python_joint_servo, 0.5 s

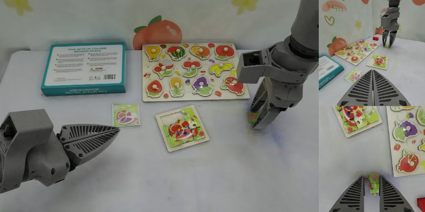R joints 13 -30 -128 -71 43 -35 52, 580 -229 21, 0 0 -100, 99 -12 0, 44. L joints 95 34 -5 -117 -11 33 -56, 503 115 99, 47 -74 -48, -84 -54 0, 0. Camera 256 45 584, 54 -5 -84, -4 -100 3
right.servo_j([0.229, -0.532, -2.242, -1.248, 0.749, -0.605, 0.914])
right.gripper.move(0.044)
left.servo_j([1.651, 0.593, -0.084, -2.038, -0.193, 0.570, -0.985])
left.gripper.move(0.000)

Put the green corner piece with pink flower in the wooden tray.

right.servo_j([0.211, -0.525, -2.239, -1.228, 0.745, -0.596, 0.907])
right.gripper.move(0.045)
